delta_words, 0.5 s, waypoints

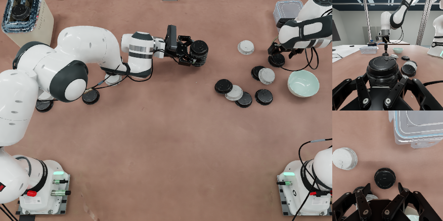R 540 996 660, 1 100 0, 100 -1 1, 88. L 145 931 649, 98 22 1, 1 0 -100, 84. Camera 1034, -1 93 36, 100 1 0

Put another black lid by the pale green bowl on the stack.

R left 1 down 3 away 9 tipleft 1 open 1 L right 0 close 11
